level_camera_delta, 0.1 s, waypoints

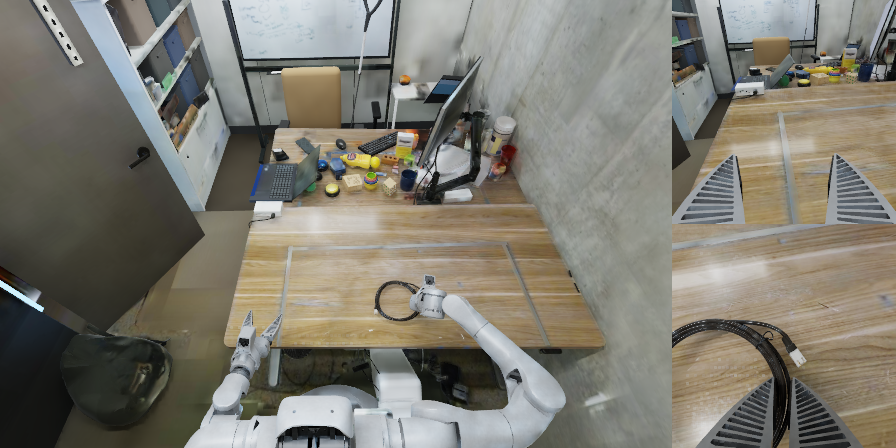R 303 1213 558, 10 90 42, 98 -1 -21, 15. L -279 1090 458, 9 42 90, 99 2 -11, 99. Camera 1276, -2 78 62, 100 3 0

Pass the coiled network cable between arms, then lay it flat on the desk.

R470470530502496500485 L513497529498505501491
